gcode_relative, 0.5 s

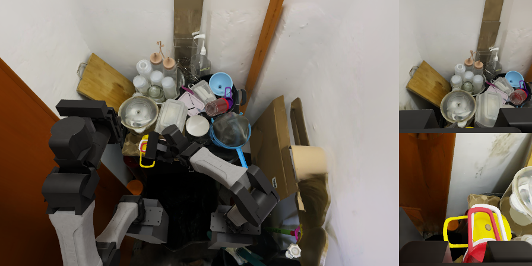R 223 133 174, 15 79 -60, 98 -2 22, 8. L 185 210 479, 96 6 -26, 6 -100 0, 26. Camera -130 -50 992, 50 3 -87, 8 -100 2

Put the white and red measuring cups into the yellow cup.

T1 G91 G1 X0.4 Y0.3 Z-0.3 A-0.2 B-0.1 C0.1 S0.0
T2 G91 G1 X0.0 Y0.0 Z0.0 A0.0 B0.0 C0.0 S25.3
